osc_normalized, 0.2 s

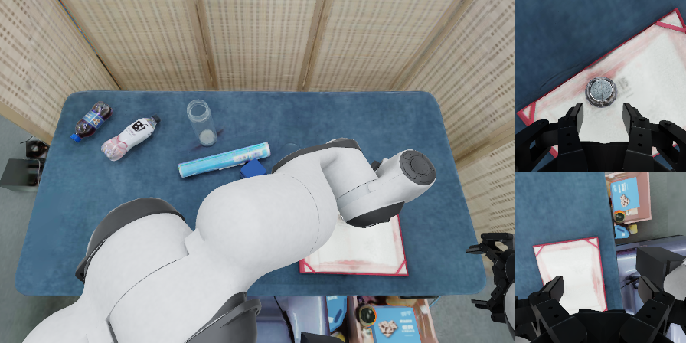R 301 -395 302, -1 2 -100, -100 2 1, 85. L 453 -235 92, -2 -1 -100, -44 -90 2, 45. Camera 241 26 866, 35 4 -94, 14 -99 1

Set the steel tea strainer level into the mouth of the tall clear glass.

[-0.001, 0.004, -0.001, -0.005, 0.000, 0.004, -1.00, -0.001, 0.002, 0.005, 0.000, 0.000, 0.000, -0.06]
